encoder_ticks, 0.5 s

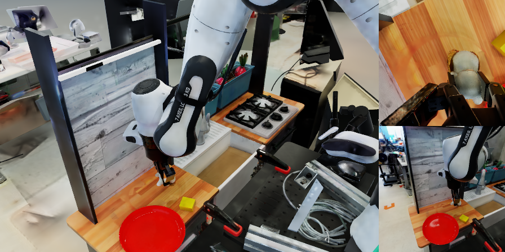R joints 10 49 -2 -112 -21 160 -40, 575 70 74, 3 -14 -99, -93 35 -8, 33. Camera 44 567 752, 54 -63 -56, -76 -65 0
2157,2600,2026,769,1804,3869,1592,33

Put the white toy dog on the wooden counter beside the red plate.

2146,2676,2005,820,1755,3947,1530,0
